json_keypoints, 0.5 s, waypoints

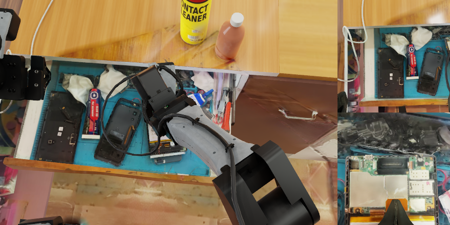R 355 18 39, 48 10 -87, 20 -98 0, 0. L 282 261 306, 46 -2 -89, -1 -100 1, 98. Camera 61 -23 823, 32 3 -95, 9 -100 0
{"right": {"points": [297.1, 6.4, 143.4, 353.3, 28.1, 39.2, 357.3, 8.6, 39.2]}, "left": {"points": [226.8, 262.6, 412.5, 281.9, 201.7, 307.0, 282.8, 319.9, 305.3]}}

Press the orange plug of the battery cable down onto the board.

{"right": {"points": [298.8, 5.2, 136.6, 354.7, 27.5, 32.3, 359.0, 7.9, 32.3]}}
